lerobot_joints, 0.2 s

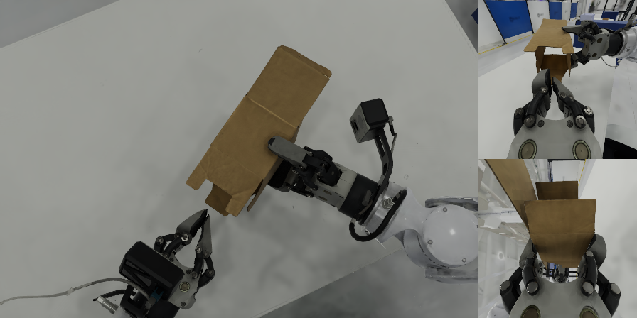R joints -76 -34 27 -113 31 -24 -23, 378 -89 170, 81 59 -1, -1 0 -100, 92. L joints 97 -56 -60 -107 76 -22 15, 339 29 163, 51 -86 0, -86 -51 0, 0. Camera 222 36 908, 22 -11 -97, -44 -90 0
{"right_j1.pos": -75.9, "right_j2.pos": -33.9, "right_j3.pos": 26.7, "right_j4.pos": -112.7, "right_j5.pos": 31.3, "right_j6.pos": -24.4, "right_j7.pos": -23.4, "right_grip.pos": 89, "left_j1.pos": 97.1, "left_j2.pos": -55.8, "left_j3.pos": -59.6, "left_j4.pos": -107.2, "left_j5.pos": 76.2, "left_j6.pos": -22.1, "left_j7.pos": 14.6, "left_grip.pos": 0}

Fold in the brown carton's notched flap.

{"right_j1.pos": -75.9, "right_j2.pos": -33.9, "right_j3.pos": 26.7, "right_j4.pos": -112.7, "right_j5.pos": 31.3, "right_j6.pos": -24.4, "right_j7.pos": -23.4, "right_grip.pos": 83, "left_j1.pos": 93.0, "left_j2.pos": -60.1, "left_j3.pos": -57.5, "left_j4.pos": -104.2, "left_j5.pos": 77.0, "left_j6.pos": -22.0, "left_j7.pos": 13.2, "left_grip.pos": 15}
